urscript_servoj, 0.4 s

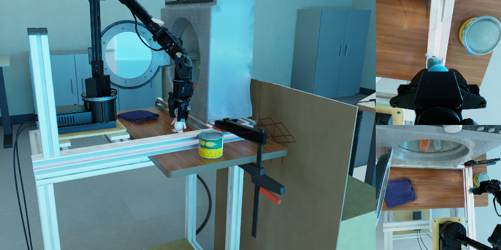R joints -37 2 42 0 47 -46, 182 -138 100, -2 1 -100, 15 -99 -1, 32. Camera -184 -992 355, 40 87 -29, 91 -42 1
servoj([-0.6373, 0.0310, 0.7400, 0.0036, 0.8222, -0.7956])
rq_move(94)

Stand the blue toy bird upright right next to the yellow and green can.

servoj([-0.6496, 0.0133, 0.7142, 0.0110, 0.8593, -0.8029])
rq_move(141)
